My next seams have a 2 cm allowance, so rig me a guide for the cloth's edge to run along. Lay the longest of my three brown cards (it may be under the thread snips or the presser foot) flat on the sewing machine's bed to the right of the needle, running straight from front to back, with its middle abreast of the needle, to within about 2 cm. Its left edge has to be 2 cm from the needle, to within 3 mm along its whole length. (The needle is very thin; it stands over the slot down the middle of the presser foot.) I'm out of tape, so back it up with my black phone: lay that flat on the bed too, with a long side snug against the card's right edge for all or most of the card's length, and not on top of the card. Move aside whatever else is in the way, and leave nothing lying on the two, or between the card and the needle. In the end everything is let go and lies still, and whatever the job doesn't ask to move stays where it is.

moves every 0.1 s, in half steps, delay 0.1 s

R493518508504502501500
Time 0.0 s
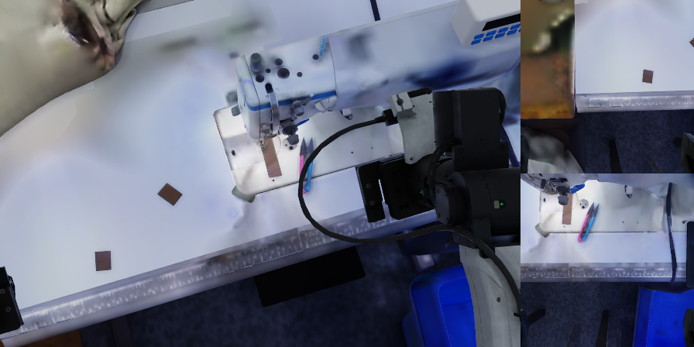C569 R547693324485591539596504527098 L418687284483586548596503528098

R486536517510506503500
R473568525520512504488
R463588526527518506488
R461612519531526509483
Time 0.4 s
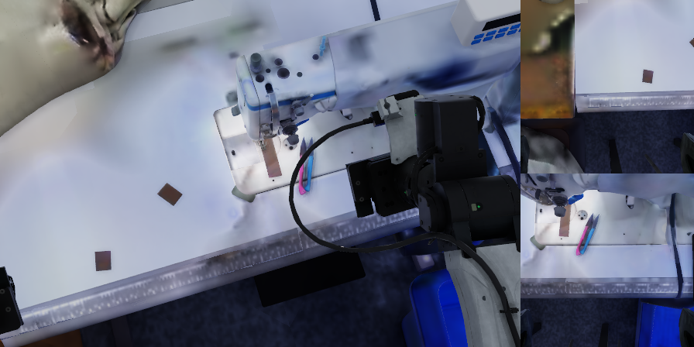C569 R543703329484587547596503527090 L418687284483586548596503528098

R465630519531532509489
R466642517531534508484
R469644518532536506489
R472640531532538504485
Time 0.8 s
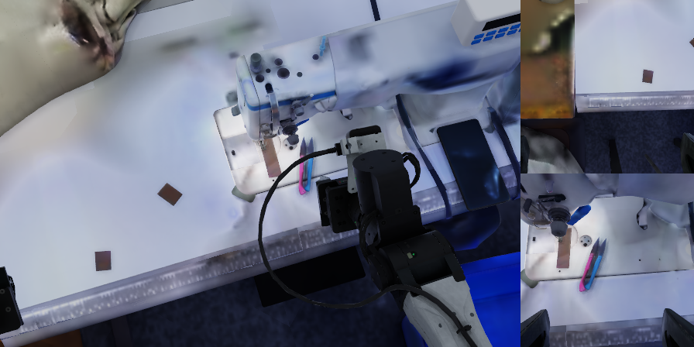C569 R533726335484573566598503519069 L418687284483586548596503528098

R473636546530540503490
R479628556521536498488
R482616559518534497493
R488576553516526496494
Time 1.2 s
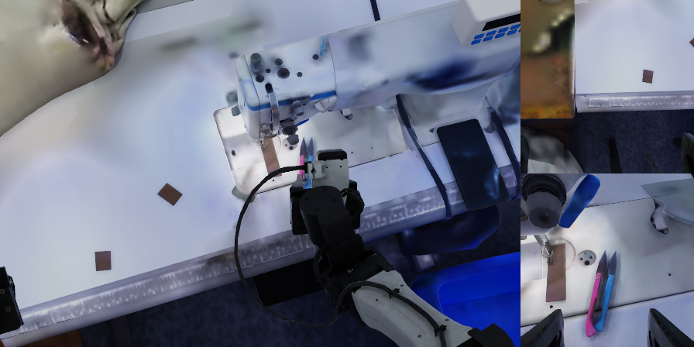C569 R525748345492559581600504507052 L418687284483586548596503528098

R492552539511520497500
R496514528511514499500
R494490521510510503500
R490474520511508505500
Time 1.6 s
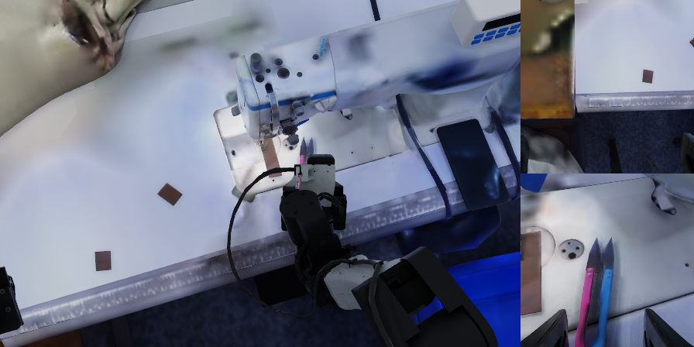C569 R525760349501557582600499499049 L418687284483586548596503528098

R487472521511506505500
R485472521511504505500
R485472521508504507500
R489478515507502504500
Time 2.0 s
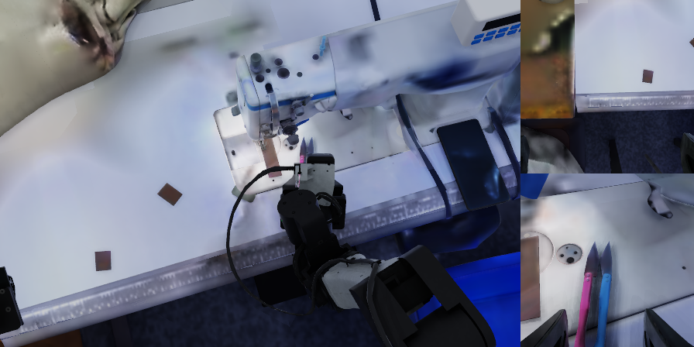C569 R524759350503555583600500497049 L418687284483586548596503528098

R493488508
R497496503
hold
hold
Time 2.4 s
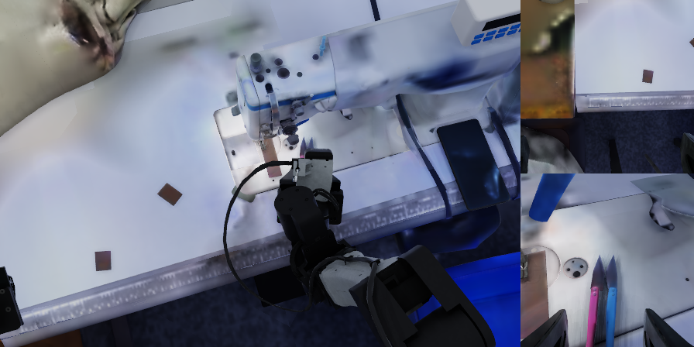C569 R523757351503553585600501496049 L418687284483586548596503528098

hold
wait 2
R496514499500502500500
R494526498499504502500
R497536497
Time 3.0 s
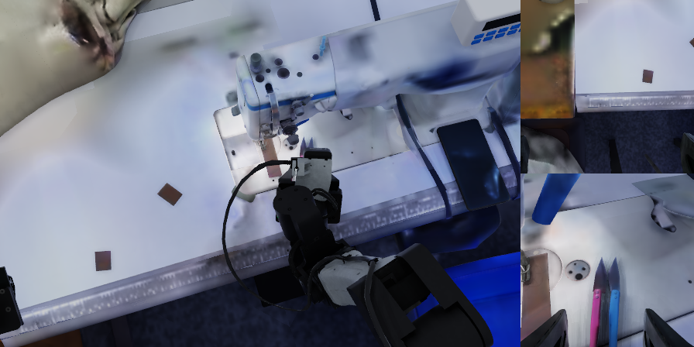C569 R523758352503553585600502496049 L418687284483586548596503528098

R501534498
R503528499
R503526497
R504518495
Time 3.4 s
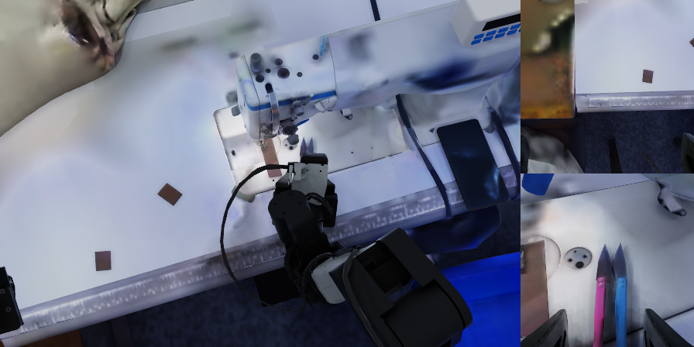C569 R522763352503553585600502495049 L418687284483586548596503528098

R504512495
R504506495
R504506495
R506506495
R506506495
R506504495
R506506495
R506506495
R504506495
R504506495
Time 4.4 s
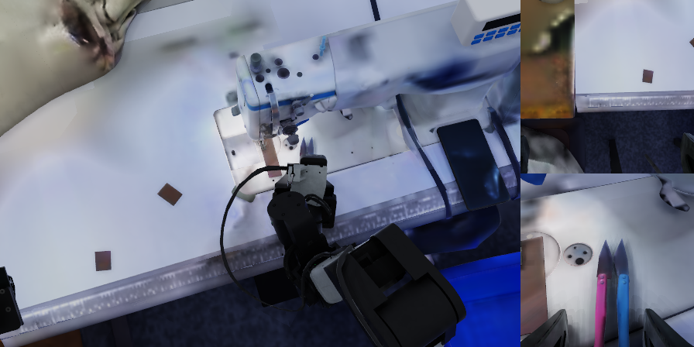C569 R522764352503553585600503494049 L418687284483586548596503528098

R504504495
R504504495
R504504495
R503504497
R503504497
R503504497
R503504497
R503504497
R503502497
R503502499
R503502499
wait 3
R501498498501500498482
R501496498501500498482
R501496498501502498470
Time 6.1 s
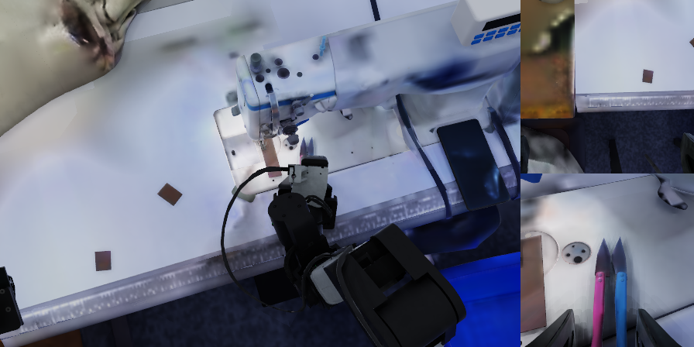C569 R522764352503553585600503494036 L418687284483586548596503528098

R500494500501502498478
R500494500500500500490
R500494500500500500494
R499494502500500500494
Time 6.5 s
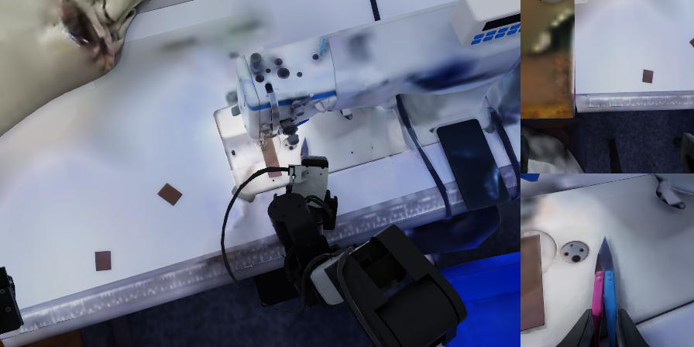C569 R522764351504553585600502494016 L418687284483586548596503528098

R499494502500500500494
R497494501
R497494501
R497496503
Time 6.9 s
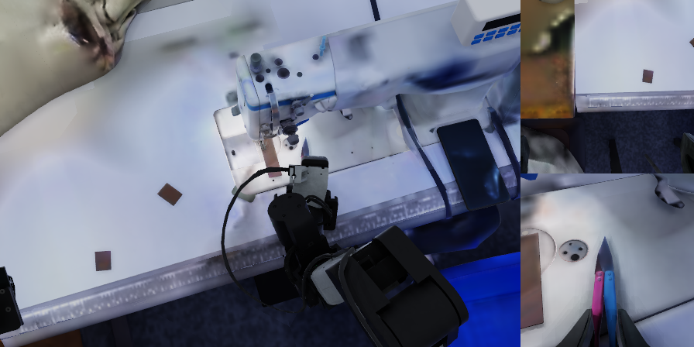C569 R522764351504553584600502494016 L418687284483586548596503528098

R497496503
R497496503
R497496503
R497496503
R497496503
R497496503
R497496503
R497496503
R497496503
R497496503
R497496503
R497496503
R497496503
R497496503
R497496503
R497496503
R497496501
R497496501
R497496501
R497496501
R499476502
R499456502
R514442502
R525434506507498504490
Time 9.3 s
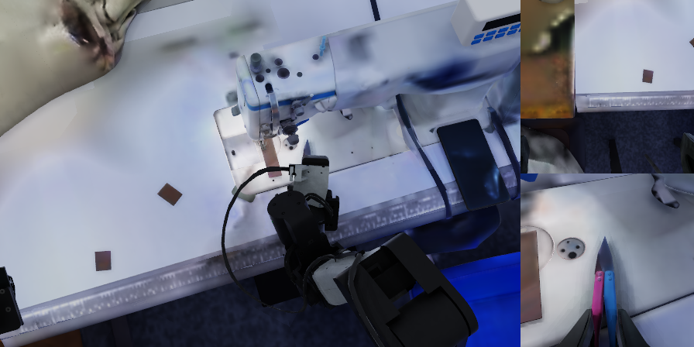C569 R523761350505555583600500494016 L418687284483586548596503528098

R564460503505496504490
R606490497502496501490
R642522481495492496490
R649532473491486495490
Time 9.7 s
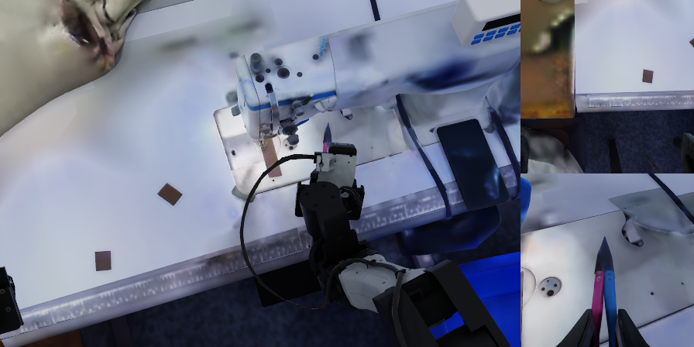C569 R535753352505551586600504492016 L418687284483586548596503528098

R625534474492480498490
R593534476496476499490
R544548478496476501490
R513566477492480500490
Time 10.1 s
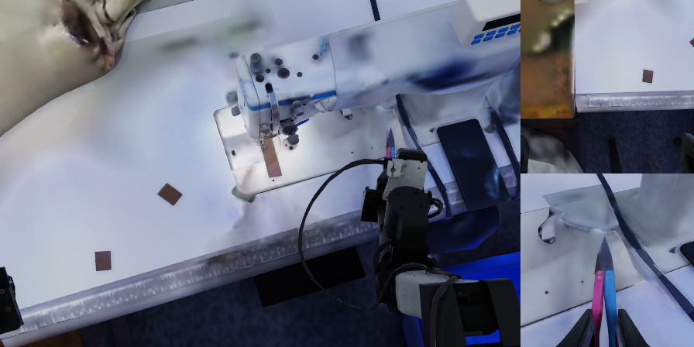C569 R559754351506550587600503492016 L418687284483586548596503528098

R493566475487484500490
R496550474487490500490
R500528479493494502490
R504524480493498502490
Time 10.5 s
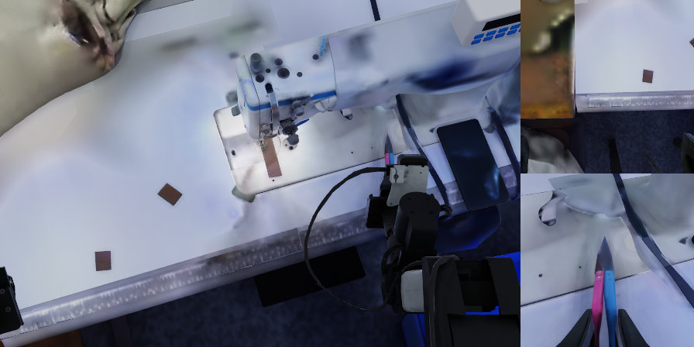C569 R558759351499551586600503499016 L418687284483586548596503528098

R506526481493498502490
R506526479491500501490
R503522484494500500490
R501512490
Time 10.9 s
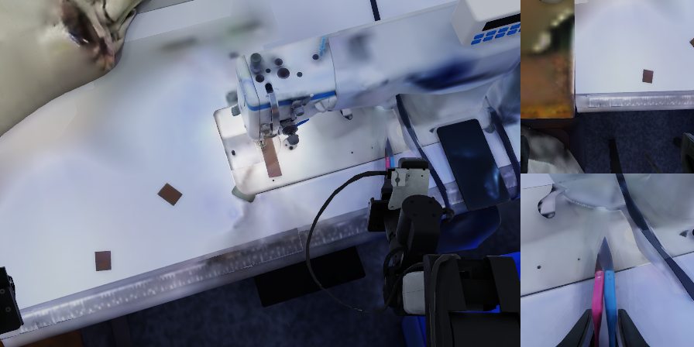C569 R559761349498553585600503500016 L418687284483586548596503528098

R502508494
hold
hold
hold
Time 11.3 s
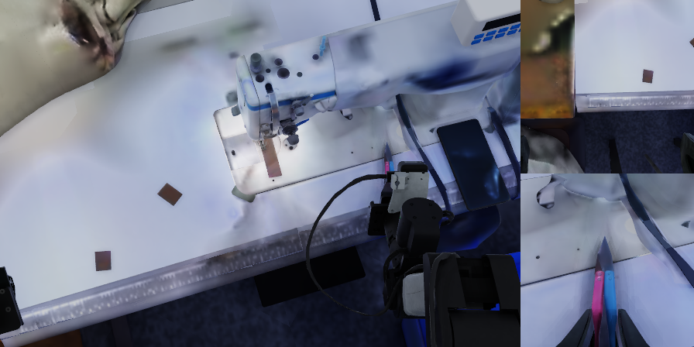C569 R559762348498554584600503500016 L418687284483586548596503528098

R500506500
R499512502
R500512500498500499522
R501508498498500499522
R500500500500500500515
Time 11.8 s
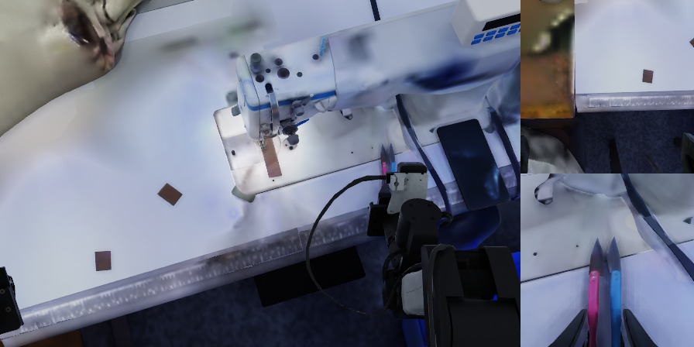C569 R559764348498554584600503500029 L418687284483586548596503528098

hold
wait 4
R500490487
R499480475
R500458473
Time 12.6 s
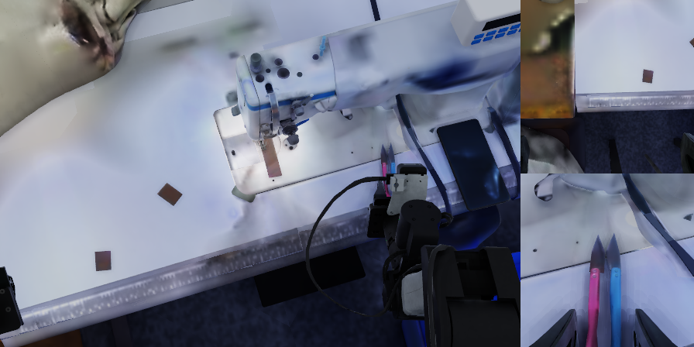C569 R559764347498555584600503500037 L418687284483586548596503528098

R501440477
R497422489508500500500
R492416493508498500500
R460426507511494499500
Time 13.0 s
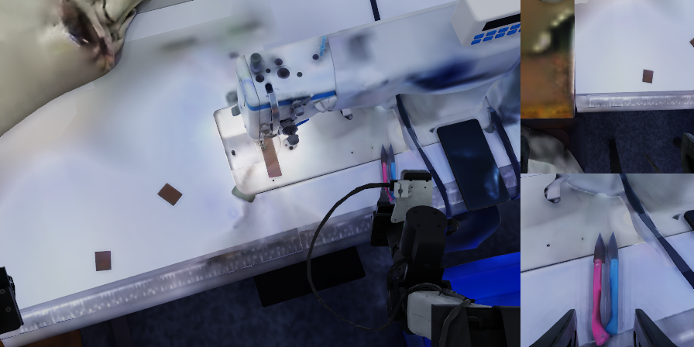C569 R559758341498557582600503500037 L418687284483586548596503528098

R430428524516490501500
R387448541516486501505
R366458549518488503505
R352478553518490503506
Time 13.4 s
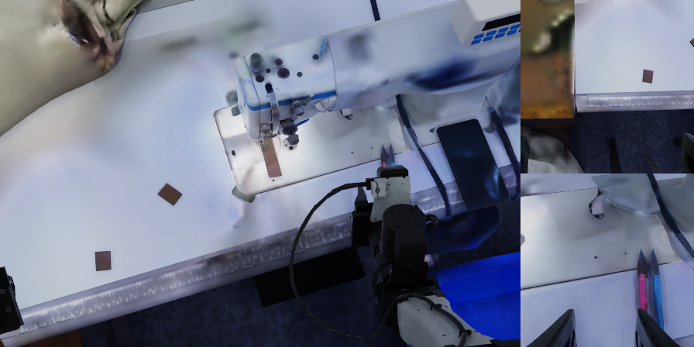C569 R545752343490554583599502511040 L418687284483586548596503528098

R352494553515492505500
R366514547513496504500
R377526540513498504500
R410528529509502505500
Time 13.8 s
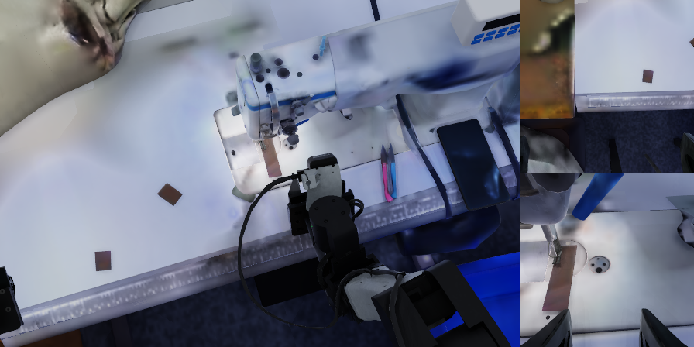C569 R520755349480549585597502522044 L418687284483586548596503528098

R433524521505504504500
R462500520507506504500
R476484518506506506500
R485478516506506506500
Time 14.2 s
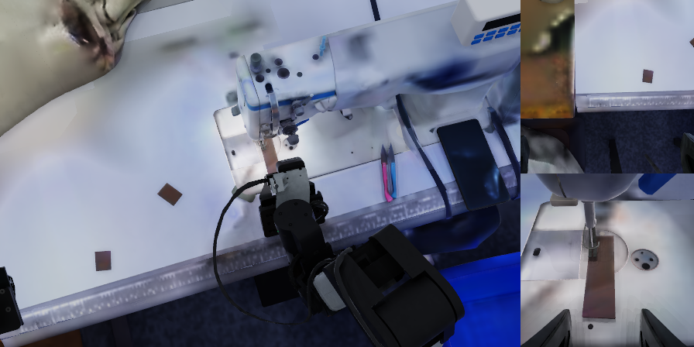C569 R511762351479549585597501523044 L418687284483586548596503528098

R483476516506504506500
R483478514507504504500
R483478514507502504500
R487484509505502504500
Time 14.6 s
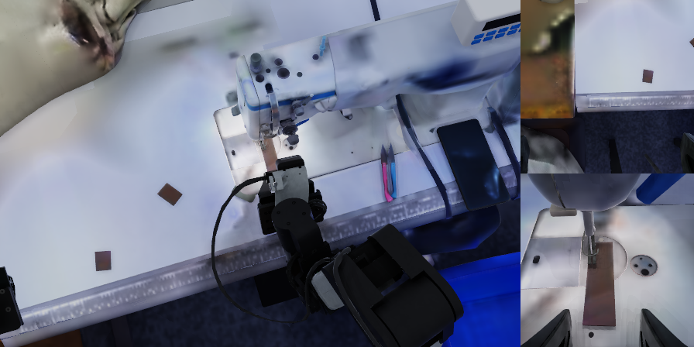C569 R510760352480547586598501522044 L418687284483586548596503528098

R494492505
R495496503
hold
hold
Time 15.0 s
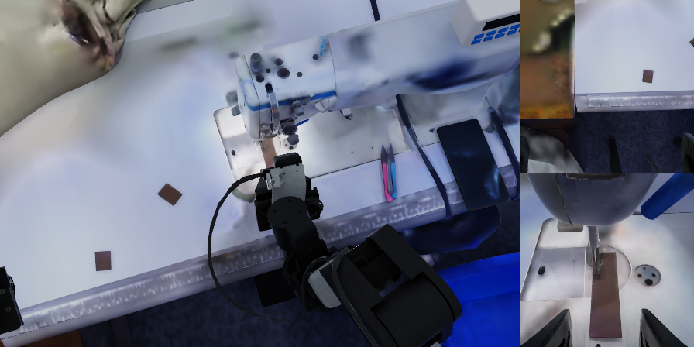C569 R509759353480546587598502521044 L418687284483586548596503528098

hold
hold
R499514504
R497528510
R500534508
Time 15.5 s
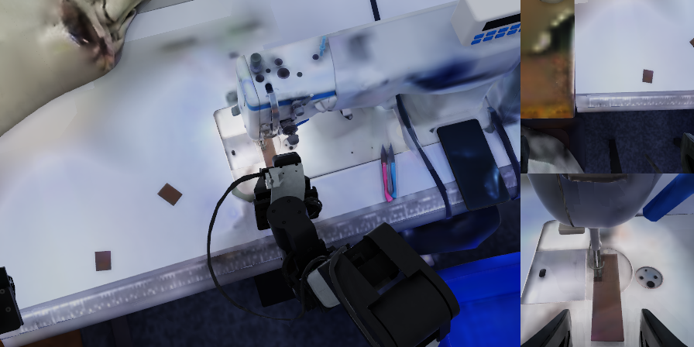C569 R509760353480545587598502521044 L418687284483586548596503528098

R501532503
R501516503
R501508503
R504506499
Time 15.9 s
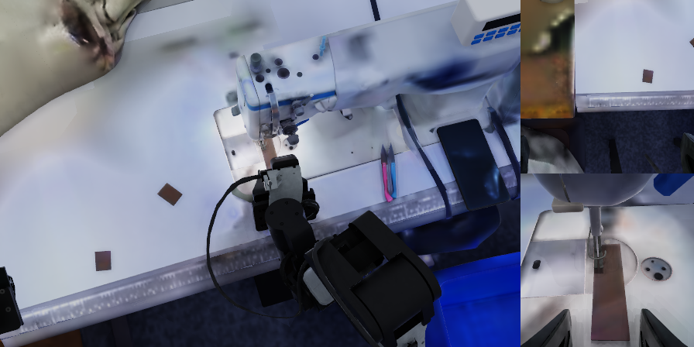C569 R508764354480545587598503521044 L418687284483586548596503528098

R504506499
R504508499
R504506499
R505506497
R503506497
R503506497
R501506496
R501506496
R501506496
R501506496
R501506496
R501506496
R501506496
R501506496
R503506497
R503504497
R503504497
R501504496
R501504496
R501504496
R503504497
R503504499
R501504496498500499473
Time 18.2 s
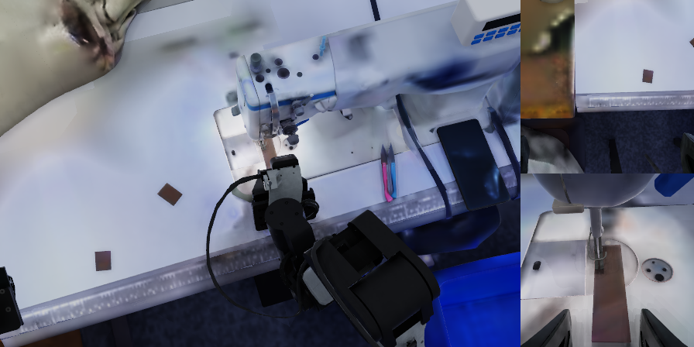C569 R508764354480544587598503521044 L418687284483586548596503528098

R501504496498500499473
R505504497499502497486
R506502500499502497495
R506504500499502497495
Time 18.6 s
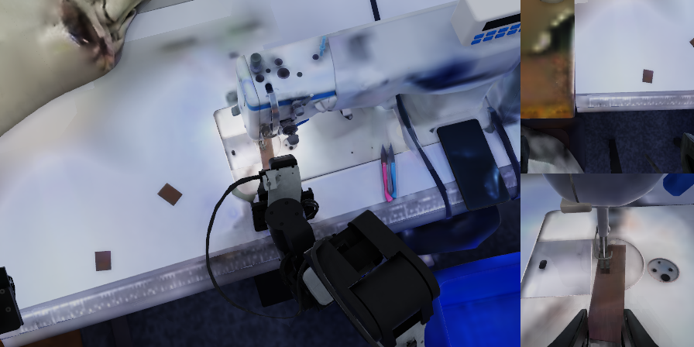C569 R507764354478545587597504523023 L418687284483586548596503528098

R506502500499502497495
R506502500499502497505
R506502500
R506502500
R506502500
R506502500
R506502500
R514500496497496497500
R521494494495490496500
R537494497495482496500
R544492505497476497500
R541488510501478498500
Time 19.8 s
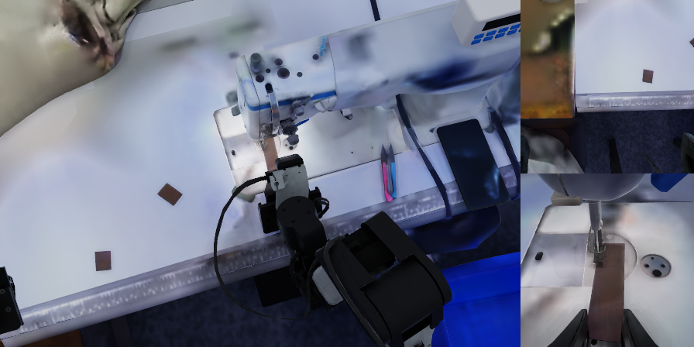C569 R510764353473547584596503529023 L418687284483586548596503528098

R529482513504482499500
R516482509506488502500
R510482507506496502500
R506484506
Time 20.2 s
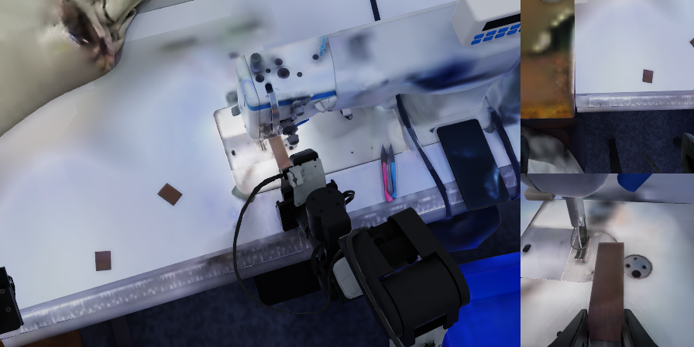C569 R514764354465548581592504538023 L418687284483586548596503528098

R506484508
R508484509
R508484509
R506484508
R506484508
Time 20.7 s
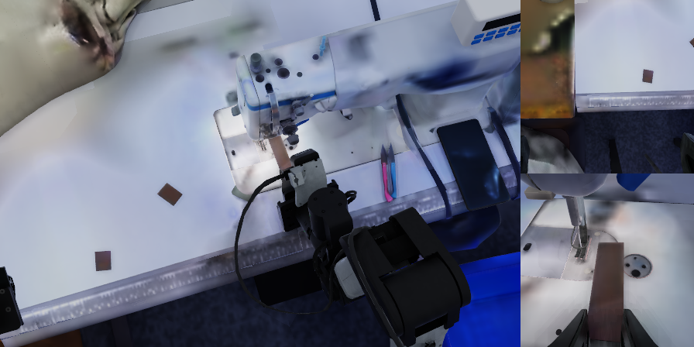C569 R514764354464548580592504539023 L418687284483586548596503528098

R504484508
R504484508
R500486506
R498486506
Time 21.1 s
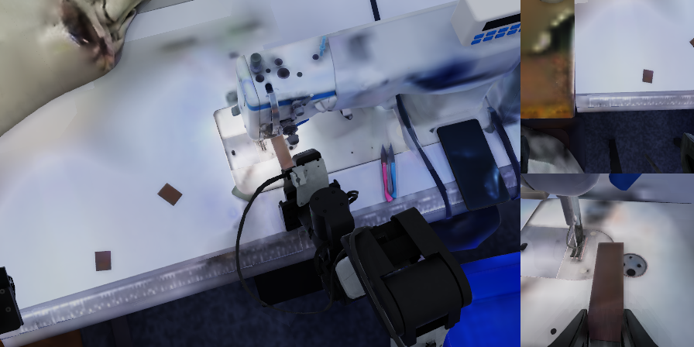C569 R515764355465547581593504538023 L418687284483586548596503528098

R496486505
R497490503
R495492503
R496496501
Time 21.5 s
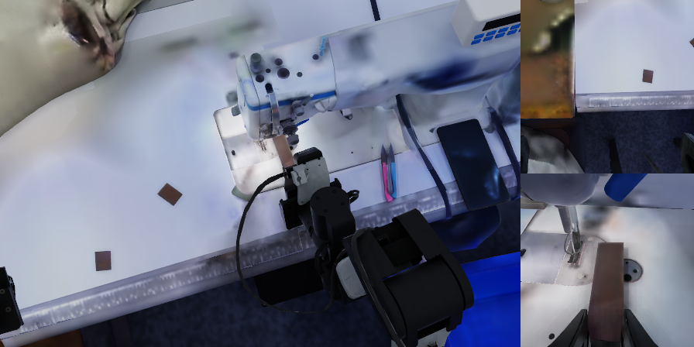C569 R516763355466546582593503537023 L418687284483586548596503528098

R496496501
R496496501
R497498501
R497498501
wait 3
R492504512502502501500
R487508523502506501500
R491510522500506500500
R491516514
